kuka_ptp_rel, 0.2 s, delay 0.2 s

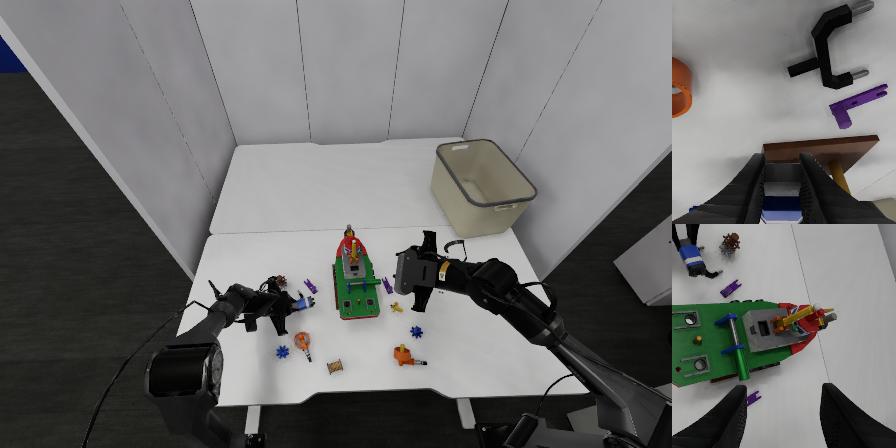R joints 37 79 -80 -1 48 -48, 314 -72 350, 58 46 -67, 80 -22 55, 43. L joints 2 100 -51 -54 39 -60, 348 206 95, 29 -49 -82, 95 23 20, 20. Camera -45 70 929, 65 0 -76, -3 -100 -3

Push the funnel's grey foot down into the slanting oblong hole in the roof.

R: PTP_REL {A1 2.26, A2 -1.06, A3 1.49, A4 -3.63, A5 -1.87, A6 -1.17}
R: GRIP(44.2)
L: PTP_REL {A1 -6.10, A2 -3.61, A3 -1.12, A4 -3.96, A5 -3.68, A6 3.53}
L: GRIP(0.0)
